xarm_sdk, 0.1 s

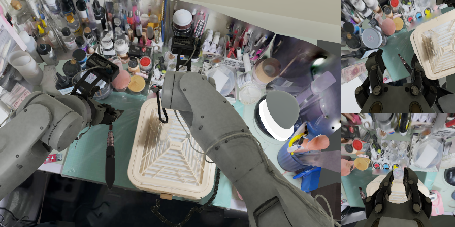R 571 14 91, 42 4 -91, 4 -100 -2, 26. L 474 199 146, 46 -20 -87, -41 -91 -1, 70. Camera 197 3 1027, 30 4 -95, 14 -99 0
right.set_servo_cartesian([570.6, 14.0, 90.6, -178.6, -24.8, 1.5])
right.set_gripper_position(187)
left.set_servo_cartesian([473.5, 199.5, 145.5, -179.4, -29.7, -24.5])
left.set_gripper_position(492)

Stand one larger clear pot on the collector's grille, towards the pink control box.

right.set_servo_cartesian([544.6, 2.9, 100.4, -177.2, -26.5, 5.8])
right.set_gripper_position(83)
left.set_servo_cartesian([490.9, 175.6, 136.9, -177.9, -29.2, -27.3])
left.set_gripper_position(461)
